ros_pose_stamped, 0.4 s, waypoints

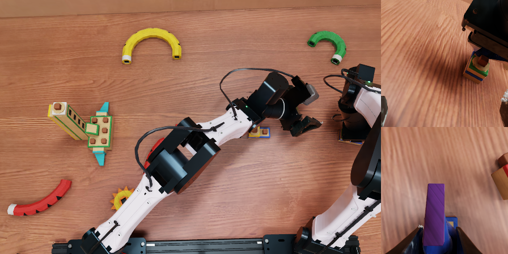R 296 -449 39, -14 -50 -86, -97 26 1, 27. L 358 -310 62, 2 -93 -36, -94 -14 31, 92. Camera 19 24 908, 34 1 -94, -2 -100 -1
right_pose: {position: {x: 0.2965, y: -0.4493, z: 0.0393}, orientation: {x: 0.589, y: -0.763, z: 0.159, w: 0.215}}
right_gripper: {position: 0.0271}
left_pose: {position: {x: 0.3583, y: -0.3101, z: 0.0624}, orientation: {x: 0.679, y: -0.470, z: 0.331, w: 0.456}}
left_gripper: {position: 0.0915}

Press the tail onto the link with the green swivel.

right_pose: {position: {x: 0.2955, y: -0.4486, z: 0.0307}, orientation: {x: 0.596, y: -0.758, z: 0.165, w: 0.208}}
right_gripper: {position: 0.0000}
left_pose: {position: {x: 0.3586, y: -0.3104, z: 0.0632}, orientation: {x: 0.679, y: -0.470, z: 0.332, w: 0.456}}
left_gripper: {position: 0.0918}
